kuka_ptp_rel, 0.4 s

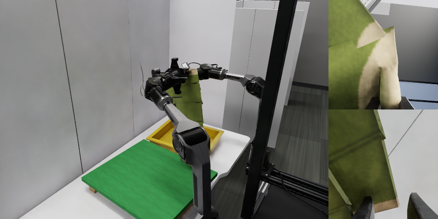R joints 3 96 -91 76 59 -118, 422 -114 425, 47 86 -18, 78 -32 54, 22. L joints -27 98 -110 -85 67 -21, 285 -46 535, -4 -100 4, 10 4 99, 11. Camera -238 874 866, 51 -74 -43, -82 -57 0

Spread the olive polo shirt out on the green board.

R: PTP_REL {A1 0.02, A2 0.07, A3 -0.10, A4 0.00, A5 -0.01, A6 -0.01}
R: GRIP(20.9)
L: GRIP(0.0)
